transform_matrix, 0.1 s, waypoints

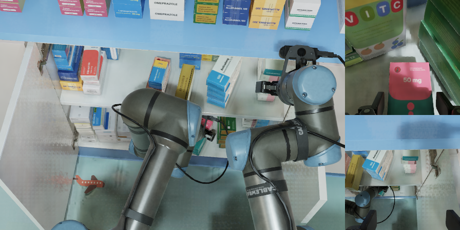R 372 -292 791, 50 0 -87, -1 -100 0, 87. L 610 -112 65, 52 -21 -83, -38 -93 0, 68. Camera -280 -70 1839, 47 4 -88, 9 -100 0
right matrix: 0.867 -0.010 0.499 0.372 -0.010 -1.000 -0.002 -0.292 0.499 -0.003 -0.867 0.791; gripper: 0.087
left matrix: 0.767 -0.377 0.519 0.610 -0.312 -0.926 -0.213 -0.112 0.561 0.001 -0.828 0.065; gripper: 0.068

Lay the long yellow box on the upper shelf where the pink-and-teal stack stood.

left matrix: 0.769 -0.371 0.520 0.596 -0.305 -0.929 -0.210 -0.106 0.561 0.002 -0.828 0.091
